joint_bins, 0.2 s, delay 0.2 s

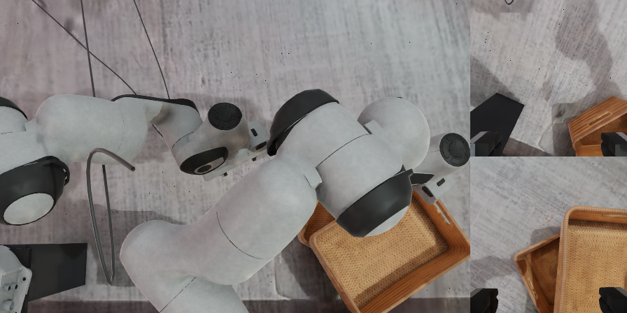R joints -47 48 -15 -114 30 157 14, 246 -771 405, 0 1 -100, -81 -59 0, 78. L joints -45 60 -20 -94 8 151 -44, 273 -346 389, -20 -11 -97, 45 -89 1, 78. Camera 76 -334 1514, 19 0 -98, -1 -100 0

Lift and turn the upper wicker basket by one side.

124 138 130 138 130 127 131 255 122 141 129 148 126 122 125 255
